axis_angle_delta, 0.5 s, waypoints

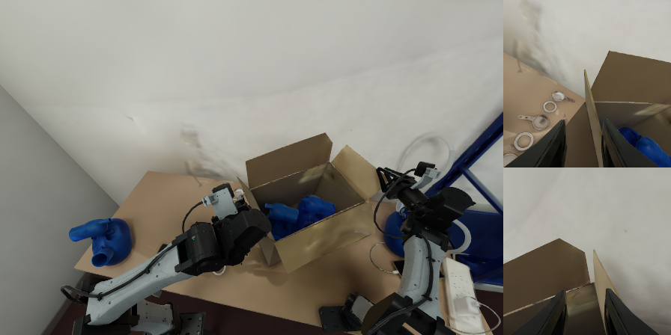R 339 -428 407, 96 26 4, 26 -90 -35, 34. L 252 58 408, 94 -1 -34, 13 -91 39, 32. Camera -69 9 880, 69 0 -72, -4 -100 -3

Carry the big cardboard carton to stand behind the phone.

right position: 2.2 -3.0 -0.4; rotation: -0.03 -0.04 1.00 7.4; gripper: 3.4
left position: -4.1 -4.3 0.0; rotation: -0.16 0.88 -0.45 4.4; gripper: 3.3
